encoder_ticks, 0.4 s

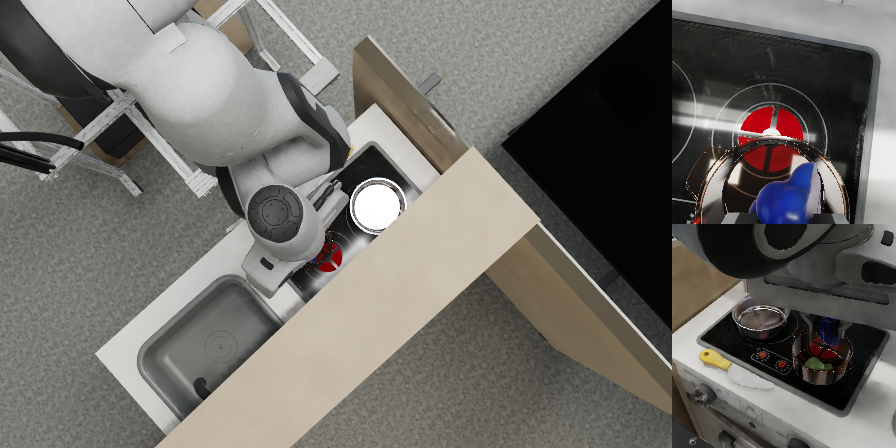R joints 4 7 -8 -166 14 181 18, 365 -47 85, 15 -3 -99, 16 -98 6, 17. Camera 418 -10 1217, -4 2 -100, 67 74 -1
2097,2130,1961,165,2205,4113,2257,17

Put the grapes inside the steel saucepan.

2400,2119,1775,155,2156,4110,2424,0
